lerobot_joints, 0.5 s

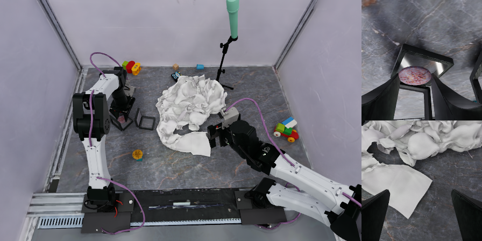R joints 44 50 33 -11 18 9, 243 -130 165, 81 37 -45, 43 -90 1, 86. L joints -3 128 101 -64 -1 13, 388 296 30, -2 1 -100, -27 -96 0, 43. Camera -144 43 902, 51 -3 -86, -3 -100 2
{"right_j1.pos": 44.5, "right_j2.pos": 50.4, "right_j3.pos": 33.1, "right_j4.pos": -10.7, "right_j5.pos": 18.0, "right_j6.pos": 8.5, "right_grip.pos": 100, "left_j1.pos": -3.0, "left_j2.pos": 127.5, "left_j3.pos": 100.8, "left_j4.pos": -64.0, "left_j5.pos": -0.5, "left_j6.pos": 13.1, "left_grip.pos": 50}

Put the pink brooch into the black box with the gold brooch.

{"right_j1.pos": 44.5, "right_j2.pos": 50.4, "right_j3.pos": 33.1, "right_j4.pos": -10.7, "right_j5.pos": 18.0, "right_j6.pos": 8.5, "right_grip.pos": 100, "left_j1.pos": -3.5, "left_j2.pos": 128.3, "left_j3.pos": 100.3, "left_j4.pos": -63.3, "left_j5.pos": -0.2, "left_j6.pos": 12.8, "left_grip.pos": 35}
